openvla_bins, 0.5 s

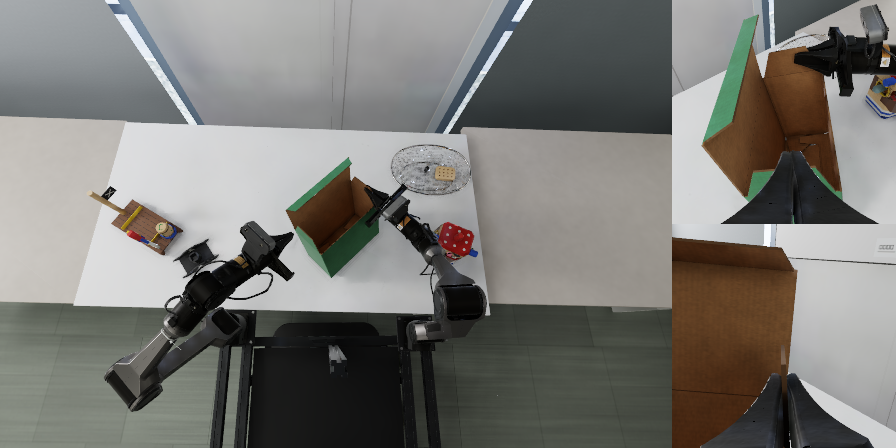R 99 -102 928, -71 -68 17, 70 -70 12, 2. L -117 34 757, 61 -44 66, 71 67 -20, 0. Camera 1108, 3 -32 -95

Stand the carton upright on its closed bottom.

120 121 133 131 126 129 0 128 128 128 128 128 128 0
